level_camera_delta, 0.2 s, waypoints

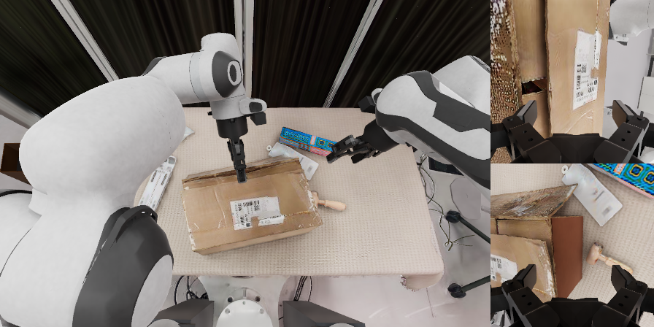R 257 623 281, -41 91 -8, 89 42 17, 85. L -14 642 250, 14 70 -70, 14 -71 -69, 85. Camera 862, 0 92 40, 100 0 0

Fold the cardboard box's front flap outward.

R500500500500500500500 L509504498500500500500
